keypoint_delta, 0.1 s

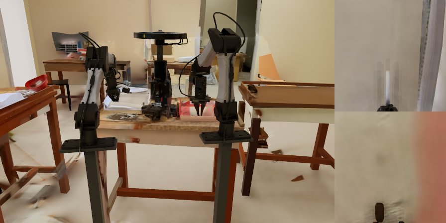R 170 397 1161, 0 100 -4, 96 -2 -29, 14. L -300 379 1321, 15 99 0, -1 0 -100, 3. Camera 413, 0 31 95, 100 0 0

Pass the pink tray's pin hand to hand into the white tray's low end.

R498504504504499507492501511 L500510503499500508498500499
